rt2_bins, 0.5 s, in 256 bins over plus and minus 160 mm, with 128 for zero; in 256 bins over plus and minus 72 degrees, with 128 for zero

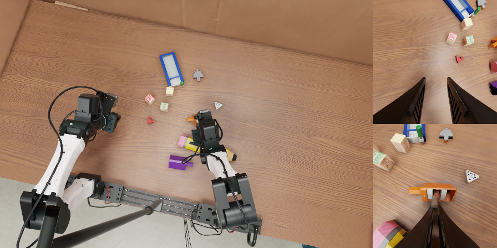R 332 -98 33, 57 27 -77, 41 -91 -2, 9. L 276 234 132, 45 -15 -88, -16 -98 8, 37. Camera 55 -100 1172, 23 5 -97, 21 -98 0

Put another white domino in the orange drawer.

0 134 130 128 128 128 126 246 128 128 128 128 128 128 156
